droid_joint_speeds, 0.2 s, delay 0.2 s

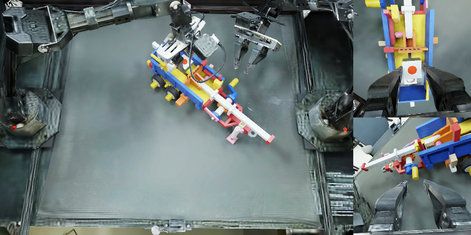R joints -58 15 28 52 90 -113, 130 -187 121, -78 43 -46, 61 68 -40, 29. L joints 20 24 -22 -14 80 61, 126 -17 163, -19 -18 -97, -75 66 2, 36. Camera -362 5 993, 35 0 -93, 1 -100 0

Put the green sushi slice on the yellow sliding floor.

[0.00, 0.00, 0.00, 0.00, 0.00, 0.00, 0.50, 0.05, -0.03, 0.16, -0.15, -0.17, 0.15, 1.00]
